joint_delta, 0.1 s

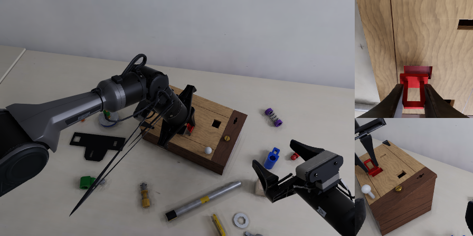R joints -17 92 -23 -66 -62 24, 335 -219 171, 75 61 -25, 63 -77 0, 100. L joints -33 123 -99 -13 50 -97, 409 -9 117, 22 -35 -91, 91 -27 33, 21. Camera 9 -63 697, 59 12 -80, 20 -98 0

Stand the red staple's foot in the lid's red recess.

R497503496497493501500 L502497498503497502479
